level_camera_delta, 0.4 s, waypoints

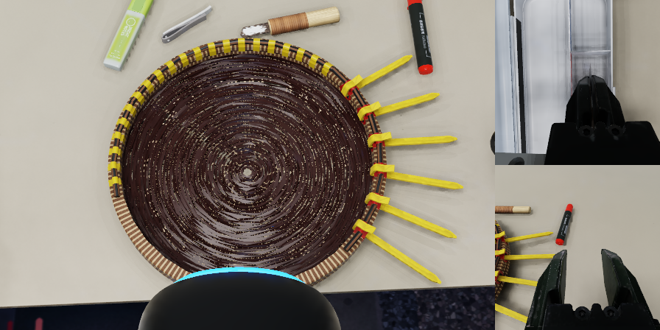R 286 715 352, -23 36 91, 97 1 24, 31. L -366 840 275, 2 82 57, 100 -1 -2, 2. Camera 864, -1 93 36, 100 1 0

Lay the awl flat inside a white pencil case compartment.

R500500500500500500501 L502510501499501499513
